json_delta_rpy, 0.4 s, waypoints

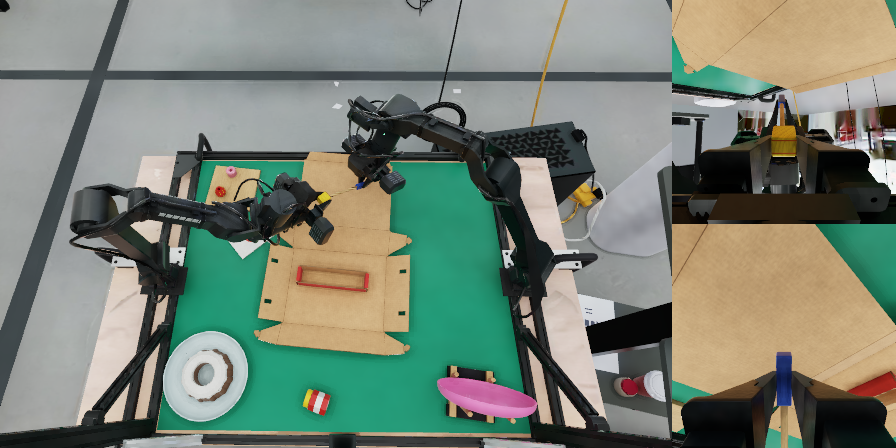R 233 -52 108, -26 30 -92, -78 -63 1, 11. L 154 48 166, 58 -69 -42, 77 64 1, 22. Camera -284 9 1012, 40 1 -91, 1 -100 -1

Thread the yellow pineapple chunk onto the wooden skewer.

{"right": {"position": {"x": -3.1, "y": 3.4, "z": 2.8}, "rotation": {"roll": 1.4, "pitch": 0.0, "yaw": 0.8}, "grip": 0.00}, "left": {"position": {"x": -1.2, "y": -0.1, "z": 0.9}, "rotation": {"roll": -0.1, "pitch": 0.4, "yaw": 0.1}, "grip": 0.24}}
